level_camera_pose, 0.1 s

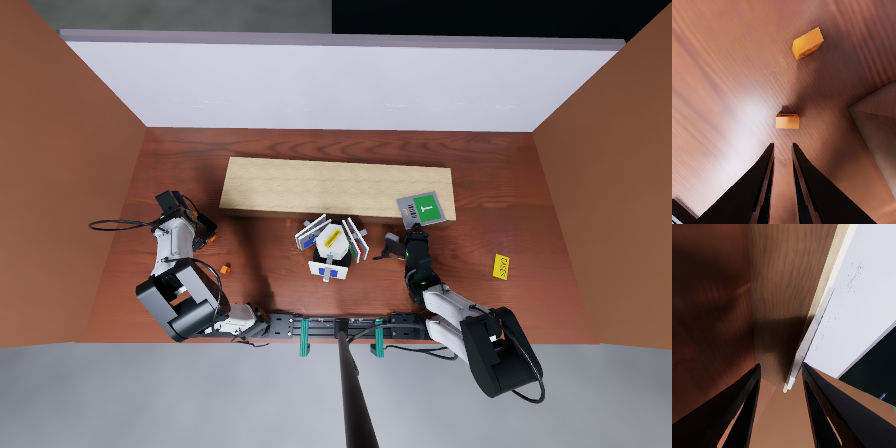R 279 823 273, 24 44 87, -12 -87 47, 44. L -414 823 252, -20 97 15, 59 -1 81, 17. Camera 896, 1 94 34, 100 -1 0
R570706318524544587488413547044 L397706313480597515559499581017

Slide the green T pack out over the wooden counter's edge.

R569701325523538590490409541044 L397706313480597515559499581016
